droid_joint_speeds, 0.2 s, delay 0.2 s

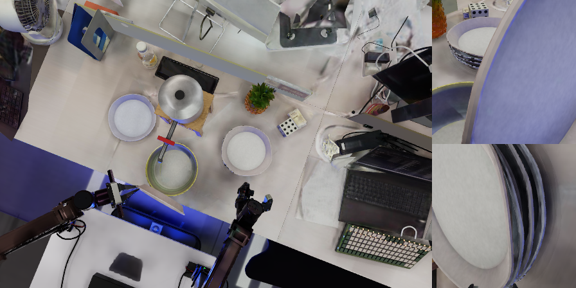R joints -11 85 53 -14 -17 73, 402 -322 117, 67 17 -72, -70 -16 -69, 14. L joints -38 59 32 15 13 5, 258 42 222, 59 -78 -24, -80 -60 0, 3. Camera 426 -190 1514, 6 2 -100, 36 -93 0

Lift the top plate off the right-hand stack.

[0.00, 0.00, 0.00, 0.00, 0.00, 0.00, 0.85, 0.11, 0.48, -0.25, 1.26, -0.06, 1.84, 1.00]
